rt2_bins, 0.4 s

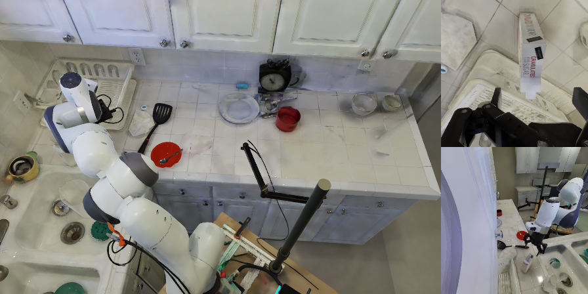R 767 -213 243, 32 -13 -94, 36 93 0, 88. Camera -198 147 1307, 33 -45 -83, -80 -59 0

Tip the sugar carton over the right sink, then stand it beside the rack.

1 128 128 128 128 128 128 0
